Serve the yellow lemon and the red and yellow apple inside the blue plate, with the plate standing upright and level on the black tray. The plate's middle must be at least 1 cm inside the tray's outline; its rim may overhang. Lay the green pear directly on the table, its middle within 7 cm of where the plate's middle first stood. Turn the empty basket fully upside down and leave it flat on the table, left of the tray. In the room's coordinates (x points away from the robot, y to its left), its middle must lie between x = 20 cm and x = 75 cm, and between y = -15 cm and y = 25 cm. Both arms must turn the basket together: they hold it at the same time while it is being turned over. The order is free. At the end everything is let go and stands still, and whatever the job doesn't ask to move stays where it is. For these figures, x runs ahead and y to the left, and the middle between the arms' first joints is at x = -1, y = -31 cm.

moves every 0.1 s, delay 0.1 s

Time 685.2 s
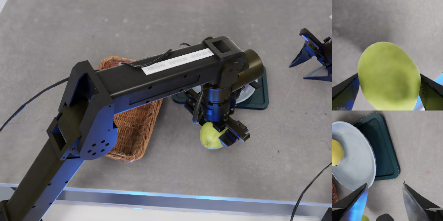C557 R578649375454587519578550462044 L526665340509599493562489422068

L504510500
L502510500
L500509500
L499506499
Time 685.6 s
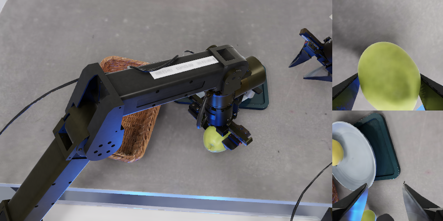C557 R578649375454587519578550462044 L528669340510599494562489422068

L499504499
L499505499
L499506499
L499506499
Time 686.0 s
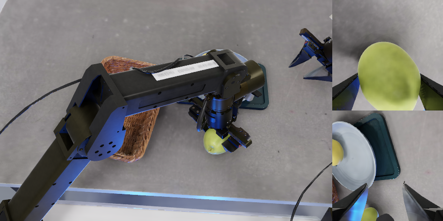C557 R578649375454587519578550462044 L528671340510599494562489422068

L498503499
L499503499
L499503500
L499502500
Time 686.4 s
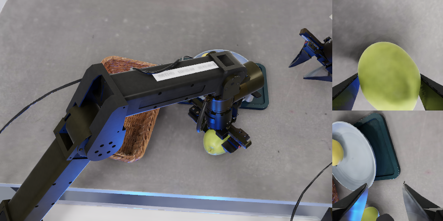C557 R578649375454587519578550462044 L528672340510599494562489422068

L499502499
L498502499
L498502499
L498502499
L498502499
L498502499
L498502499
L499502499
L499502499
L498502499
L498502499500500500515
L499502499500500500515
L499501499499500501512
L501494501
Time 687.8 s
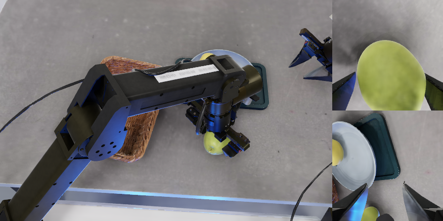C557 R578649375454587519578550462044 L527674339508599493562490422081

L501493501
L500496500
L500496500
L499487501
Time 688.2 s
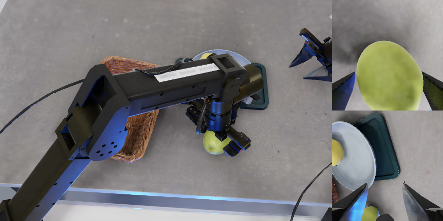C557 R578649375454587519578550462044 L528673340509599494562490422081

L498479502
R492500497 L494469504501499499500
R485500494501499500500 L490464505
R485499495 L490473505
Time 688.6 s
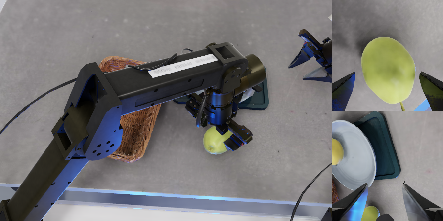C557 R575649374454587519578550462044 L526663341510599495563489423081

R481499494502499499500 L484478507500497499500
R474500491502499499500 L478479510500495498500
R467500489503498499507 L472481515501494497493
R467500489503498499507 L470486516501494496493
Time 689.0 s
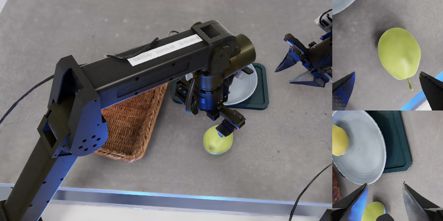C557 R564649370453586520579551466047 L519654345512599496567489427079

R469500489503498499508 L470494516501495496492
R469499490503498499500 L471496518502495495500
R468499490504498499506 L471496518502495495494
R468499490504498499500 L471496519502495495500
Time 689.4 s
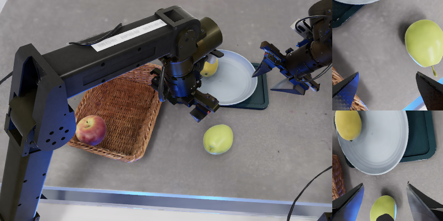C557 R552649365453586520581551471056 L506653351516599498572487432070

R468500490504498499506 L471497518502495495494
R468500490504498499500 L471497518502495495500
R469499490504498499506 L471497518502494495494
R468498490504498499500 L470496518502494494495
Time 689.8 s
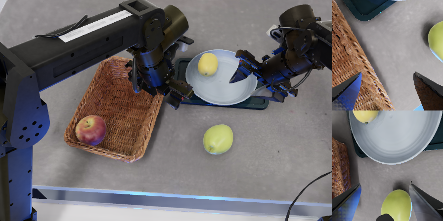C557 R538649360452585521583552478063 L494652357520598501577485438064

R468499490504498499507 L470496518502494494493
R468500490504497499505 L470496519503494494495
R468499491505497499507 L471497518503494495493
R468499491505498499505 L471496518503495495495
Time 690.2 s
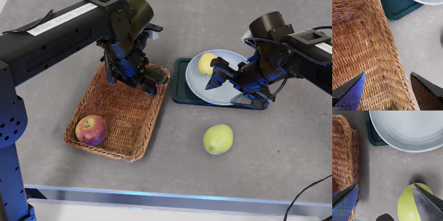C557 R525649356452585521584552484071 L481651364525597506582482446056

R468498491505498499507 L471496518502495495493
R468499491505498499505 L470496518502494495495
R468499491505498500506 L470496518502494495493
R468500491504498500500 L470496518503495494495
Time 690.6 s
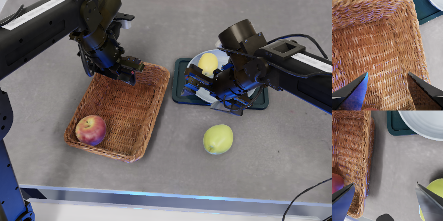C557 R512648351451584523585552492079 L469650370529595509586479453047

R468500491504498499506 L470496518503495494495
R467499492505498499500 L470496518503495495500
R466496493505498500500 L470496518503495495500
R466496493505498500500 L470496519503495495500
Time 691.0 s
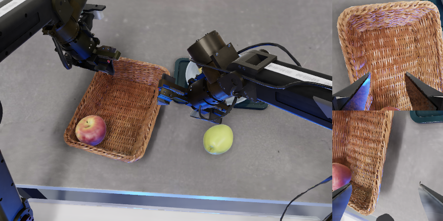C557 R499649346450584523586551498084 L456649377533593514588475460043

R466497493505499500500 L470497519502495495500
R466498493505499500500 L470497518502496495500
R466497493505499500500 L470497517502496496500
R466497492505499500500 L469498516502496496500
